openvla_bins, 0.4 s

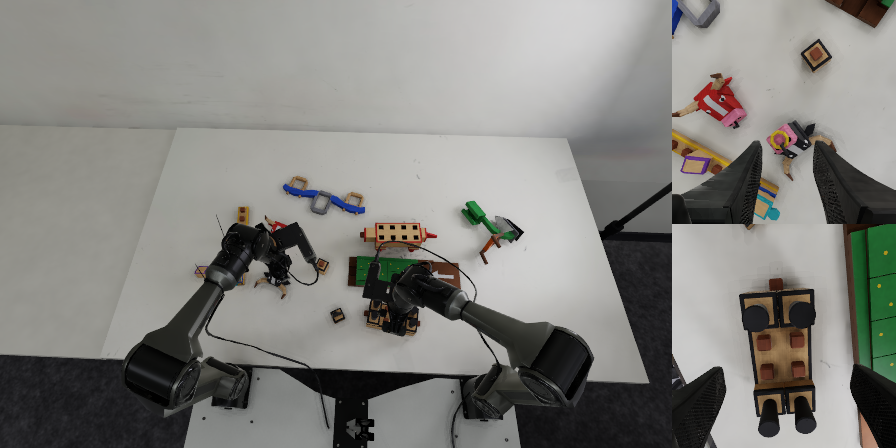R 143 210 909, -4 42 91, 24 -88 42, 91. L -134 78 907, 15 21 97, 46 85 -25, 36. Camera 996, -1 -48 -88

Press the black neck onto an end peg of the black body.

129 134 138 122 130 123 233 128 128 128 128 128 128 88
